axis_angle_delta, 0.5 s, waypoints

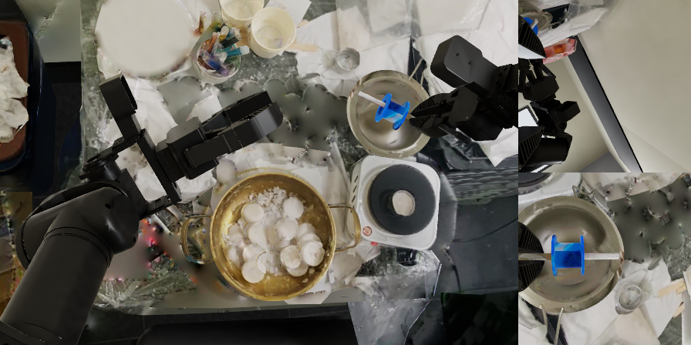R 403 -211 71, 12 27 -96, 91 -42 0, 7. L 386 43 179, 41 -87 25, -48 2 88, 72. Camera 160 190 877, 19 -17 -97, -3 -99 17

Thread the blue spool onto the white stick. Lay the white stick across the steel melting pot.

right position: -0.1 0.2 -0.9; rotation: -0.21 0.02 0.98 0.2; gripper: 0.0
left position: 0.0 0.0 0.0; rotation: 0.36 -0.39 -0.85 0.1; gripper: 7.2
